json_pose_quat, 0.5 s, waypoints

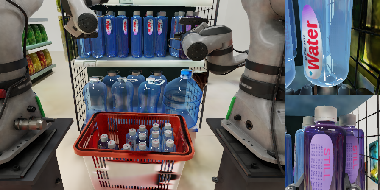R 555 -260 669, 98 -14 11, -13 -99 -3, 58. L 580 290 764, 93 34 12, -34 94 -1, 31. Camera -424 -1 735, 92 -3 -39, -3 -100 1
{"right": {"position": [0.555, -0.260, 0.669], "rotation": [0.042, 0.664, -0.055, 0.744], "gripper": 0.058}, "left": {"position": [0.580, 0.290, 0.764], "rotation": [0.737, -0.118, 0.653, 0.126], "gripper": 0.031}}

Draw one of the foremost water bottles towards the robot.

{"right": {"position": [0.560, -0.258, 0.665], "rotation": [0.050, 0.669, -0.047, 0.740], "gripper": 0.071}, "left": {"position": [0.580, 0.291, 0.775], "rotation": [0.738, -0.115, 0.652, 0.129], "gripper": 0.000}}
